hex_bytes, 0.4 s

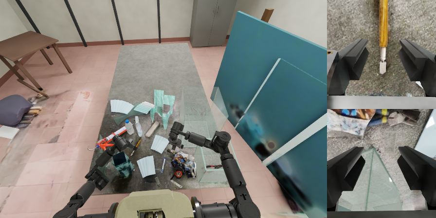R 85 1148 567, 12 95 27, -91 0 41, 44. L -301 1201 578, 12 96 25, 91 -1 -41, 42. Camera 1268, -2 76 65, 100 2 0

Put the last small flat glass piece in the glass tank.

8428F7A5980D78D8136F38008008008008008006E3
